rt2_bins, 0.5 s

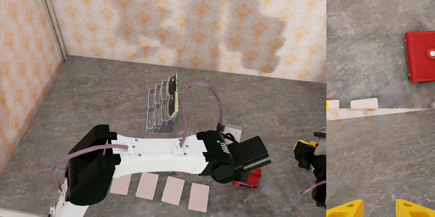R 391 -342 98, 92 13 -36, 9 -99 -13, 27. L 264 -82 150, 63 -6 -77, -12 -99 -2, 92. Camera -193 -1 868, 64 11 -76, 17 -99 0

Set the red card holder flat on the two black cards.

0 128 128 128 128 128 128 178 128 128 128 127 128 128 0
